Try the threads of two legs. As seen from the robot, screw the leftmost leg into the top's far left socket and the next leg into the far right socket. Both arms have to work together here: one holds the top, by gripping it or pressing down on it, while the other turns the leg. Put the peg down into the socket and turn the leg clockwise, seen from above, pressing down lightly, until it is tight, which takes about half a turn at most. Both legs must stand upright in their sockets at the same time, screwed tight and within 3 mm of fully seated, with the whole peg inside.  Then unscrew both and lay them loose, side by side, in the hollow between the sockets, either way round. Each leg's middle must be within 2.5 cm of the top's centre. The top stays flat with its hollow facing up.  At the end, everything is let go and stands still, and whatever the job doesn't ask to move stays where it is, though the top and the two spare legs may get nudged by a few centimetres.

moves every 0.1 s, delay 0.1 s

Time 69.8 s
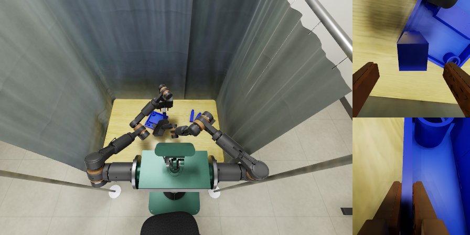C562 R454806386439575525538500593006e530689337 L479772412500600501401500487050e436741362

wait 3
L500510500
L500519499
L499524498
L499524499
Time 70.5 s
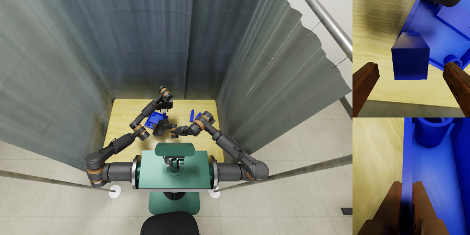C562 R454806386439575525538500593006e530689337 L478777412499600501401499486050e435743361

L500516500500499500493
L500509500500499500493
L500505499500500500485
L500502499500500500485
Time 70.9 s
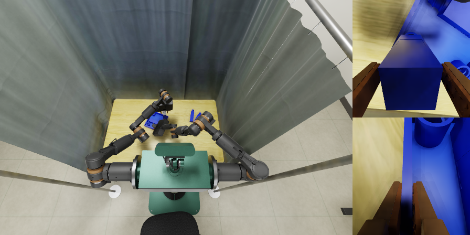C562 R454806386439575525538500593006e530689337 L478783412499600501401499486041e434747360

L500500500500489500485
L500499500500478500485
L500500500500471499486
L500500500500466499493
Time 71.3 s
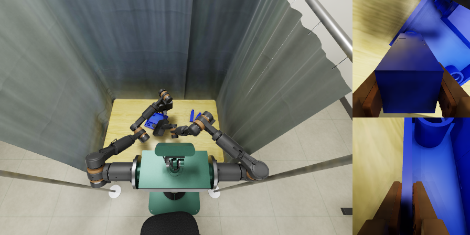C562 R454806386439575525537499593006e530689337 L478783413499600502407500463029e436748359

L501500499499465500493
L502500499499466500493
L501499499500466500490
L501499499500465500490
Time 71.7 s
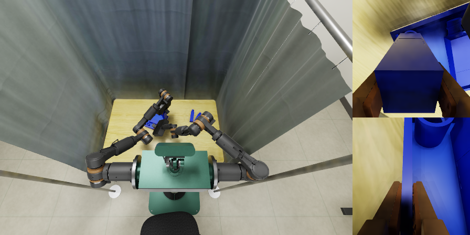C562 R454806386439575525537499593006e530689337 L477783413499600501440500420029e441748356

L501499499500465500490
L501498499500466499490
L501498500500466499490
L501498500500465500490
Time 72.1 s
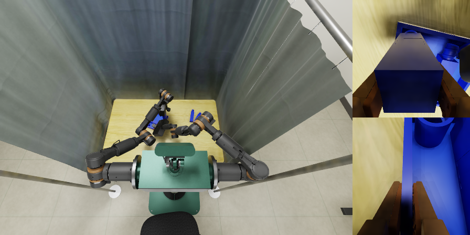C562 R454806386439575525537499593006e530689337 L477782412499600500491500400029e446748352

L502498499500465500490
L501499499500465500490
L501500500500465499490
L501499500500465499490
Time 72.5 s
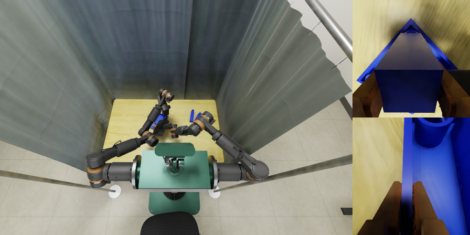C562 R454806386439575525538499593006e530689337 L478782412499600500545501411029e451747350

L501499499500481500490
L502500500500497500490
hold
hold
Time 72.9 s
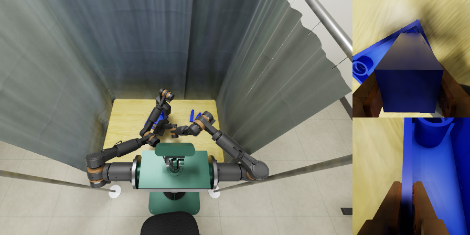C562 R454806386439575525538500593006e530689337 L478782412499600500565501424029e453746348

hold
hold
L500494500
L500489500
L500478501
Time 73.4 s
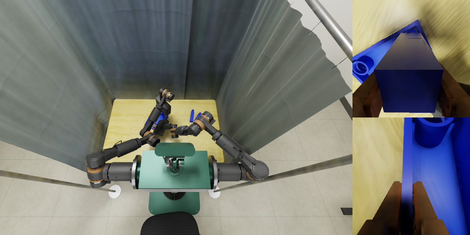C562 R454805386439575525537499593006e530689337 L478780412499600500565501424029e453745349

L500470501
L493476505497509494490
L485485509495517489490
L478490513496520486490
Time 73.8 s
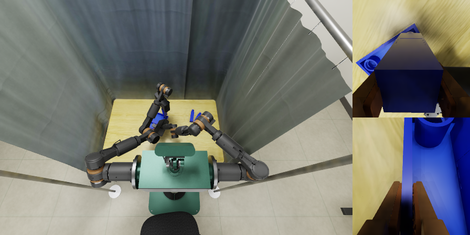C562 R454806386439575525538500593006e530689337 L477770413506600497556494417029e451739353

L477495513495523484490
L475498512497522483490
L475499511499521482490
L476502509500521481490
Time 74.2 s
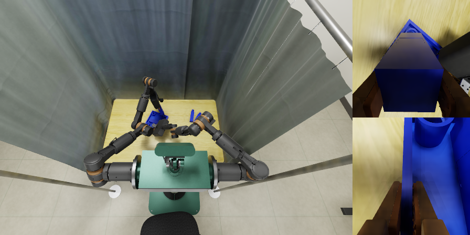C562 R454806386439575525538500593006e530689337 L467769417527595485520479404029e438737361

L476504507501521480490
L476507505502519479490
L478508503503518478490e460506508
L477510501504515477490e460511505
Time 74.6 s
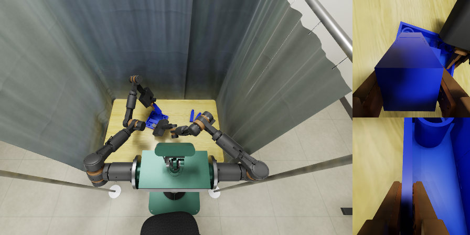C562 R454806386439575525538500593006e530689337 L458771420550583474481481404029e423738365

L477512499505513476490
L481516493503509474490
L483519490499505473490
L489524487494500475490
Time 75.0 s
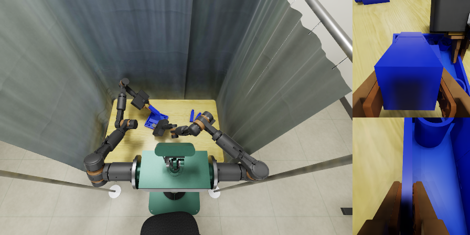C562 R454806386439575525538500593006e530689337 L451776418573560467459499409029e409743366

L492527484490495478490
L501527487493496487490
L508525492496498496490
L507512495
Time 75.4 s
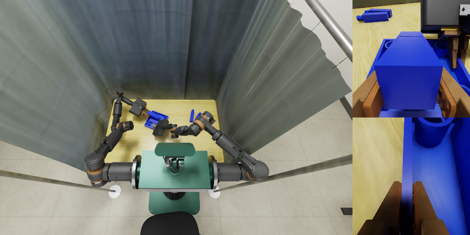C562 R454806386439575525538500593006e530689337 L449787413587536465463500407029e401750363

L501502498
hold
hold
hold
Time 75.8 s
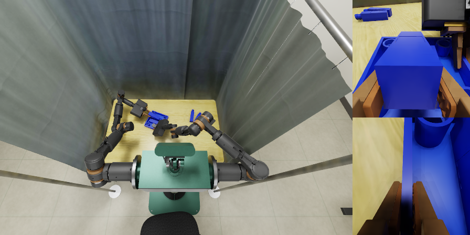C562 R454806386439575525538500593006e530689337 L450790412587535465463500407029e402752362

L506507500
L511514499501500500490
L511514497
L510513497501501501490
L507510497
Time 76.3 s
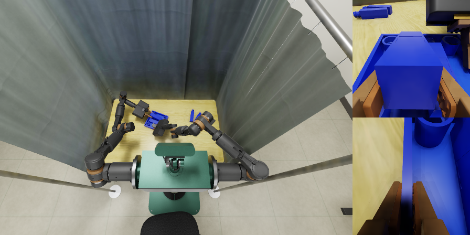C562 R454806386439575525538500593006e530689337 L454794412587535466463501407029e403752362

L505507498
L503504499
hold
hold
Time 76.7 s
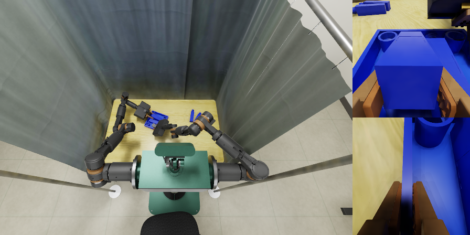C562 R454806386439575525538500593006e530689337 L456797411587536465463501407029e404752362

hold
L500502500
L500503500
R500500500500500500514 L500502500500500500514
R500500500500500500514 L500501500500500500507
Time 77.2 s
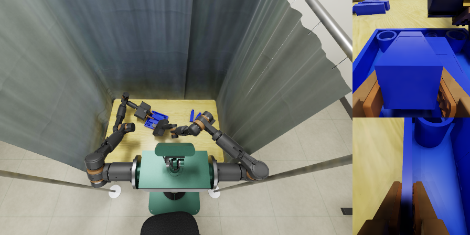C562 R454806386439575525538500593009e530689337 L456798411587535465462501407032e404752362

R500499500500500500509 L500500500
hold
hold
hold
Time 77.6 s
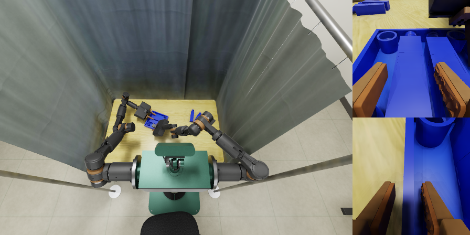C562 R454806386439575525537500593020e531688337 L457798411587535465462501407036e404752362

R501490499 L496490501
R503480498e507480502 L493481502
R505472498e509473501 L492474504
R506467498 L490469505
R508463493 L489465505
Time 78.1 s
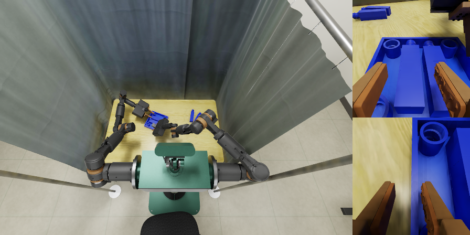C562 R455797383438575524536500593020e533680336 L453790412587536465462500407036e404752362

R511462488 L489462505
R512460487 L490461506
R512460485 L490459506
R507476492 L494476503
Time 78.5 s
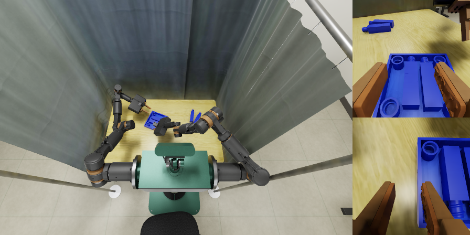C562 R460781377439575524537500593020e536665331 L448773414587536465462500407036e404748364

R502493500 L499494501
hold
hold
hold
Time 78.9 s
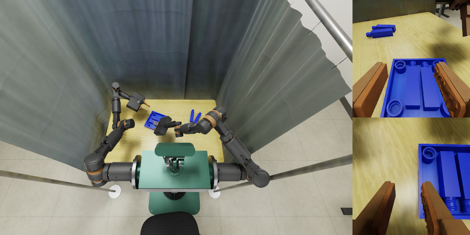C562 R461777377438575524536500593020e538660328 L447769414587536466463501407036e405746364

hold
hold
hold
hold
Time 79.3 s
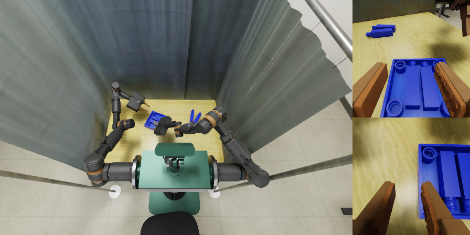C562 R461777377438575524536500593020e538660328 L447769414587536466463501407036e405746364

hold
hold
hold
hold
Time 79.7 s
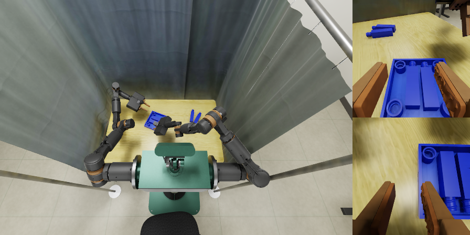C562 R461777377438575524536500593020e538660328 L447769414587536466463501407036e405746364

hold
hold
hold
hold
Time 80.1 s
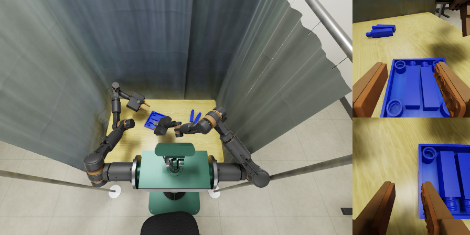C562 R461777377438575524536500593020e538660328 L447769414587536466463501407036e405746364

done
